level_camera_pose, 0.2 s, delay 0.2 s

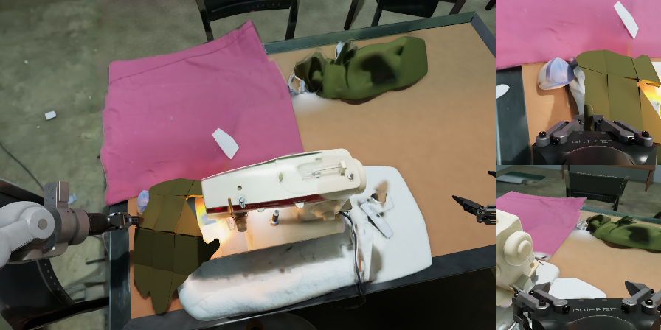R 466 646 286, -41 58 70, 85 -3 52, 102. L -276 828 265, 42 84 33, 89 -45 1, 11. Camera 948, 0 89 46, 100 0 0
R617661322459558570585497552102 L431707316542584533589455501011

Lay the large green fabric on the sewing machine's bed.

L433708313544584533588453500000
